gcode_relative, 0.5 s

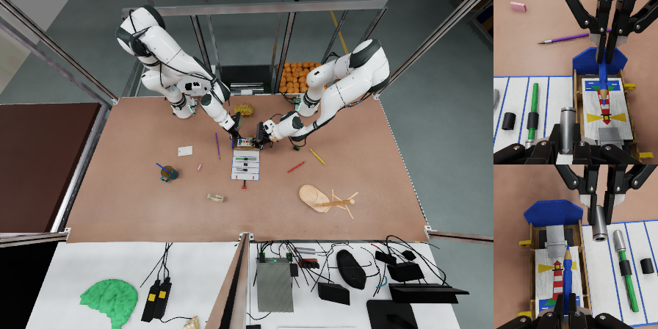R 330 -38 137, 9 43 -90, 99 -13 4, 9. L 385 65 133, -8 -62 -78, -100 9 3, 17. Camera 859 38 1039, -33 -2 -94, 0 100 -2

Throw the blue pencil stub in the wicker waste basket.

T1 G91 G1 X-59.2 Y12.6 Z-7.6 A-2.6 B1.3 C-1.6 S0.3
T2 G91 G1 X15.1 Y6.3 Z-1.6 A-0.2 B-0.5 C1.9 S0.0
